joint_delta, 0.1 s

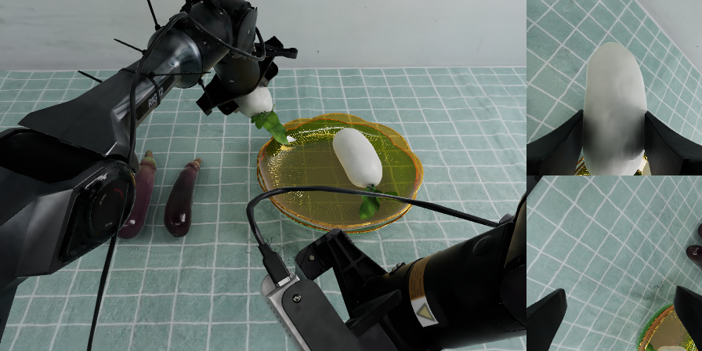R joints 58 79 -51 0 37 -72, 171 -15 144, 23 39 -89, 71 55 43, 101. L joints -23 139 -133 10 53 -66, 576 74 119, 56 -10 -82, 49 -76 43, 50. Camera 1 46 521, 70 0 -71, 0 -100 -1

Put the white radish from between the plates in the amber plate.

R500500500500500500501 L456474551502506532457
